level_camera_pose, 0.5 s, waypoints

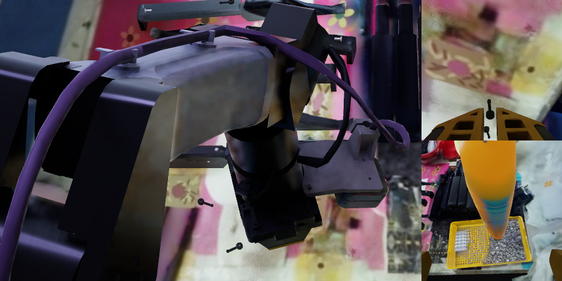R 254 402 271, 10 56 82, 99 1 -12, 93. L -54 680 371, 0 100 1, 17 1 -98, 5. Camera 714, -15 81 57, 98 18 0
R564601318510556582599501488093 L486670343500600501517501402005

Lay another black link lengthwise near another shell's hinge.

L474661369499600500500500400002
